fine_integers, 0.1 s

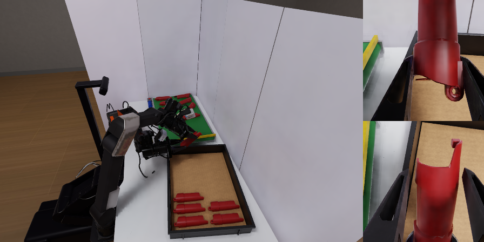R 433 -114 186, 81 -1 -59, -1 -100 0, 44. L 378 -114 131, 100 -2 6, -2 -100 1, 40. Camera 220 -787 781, 17 79 -59, 98 -22 0
43324,-11440,18561,27975,-226,14198,4371,37840,-11360,13083,21418,-105,22687,3994

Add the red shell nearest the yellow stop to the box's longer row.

43410,-11552,18556,27958,-258,14197,0,37851,-11357,13083,21413,-80,22690,0
